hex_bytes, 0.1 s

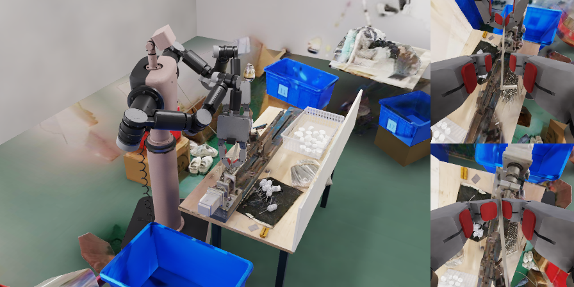R 73 1117 1426, -5 98 -20, -96 0 27, 0. L 107 1039 1598, 2 82 -57, -98 14 17, 47. Camera 1346, 0 56 83, 100 0 0

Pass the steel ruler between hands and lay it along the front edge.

800800800800800800FFF800800800800800800874
